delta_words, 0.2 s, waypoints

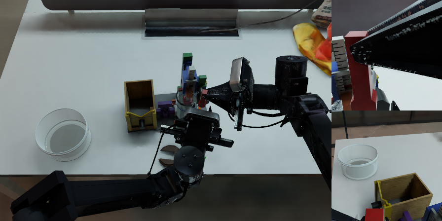R 100 584 393, -95 24 22, 23 1 97, 12. L 86 629 378, 23 1 97, 97 3 -23, 35. Camera 852, 0 86 51, 100 0 0

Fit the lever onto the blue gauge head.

R right 0 tipaway 0 close 12 L right 1 up 2 away 6 ccw 1 open 1
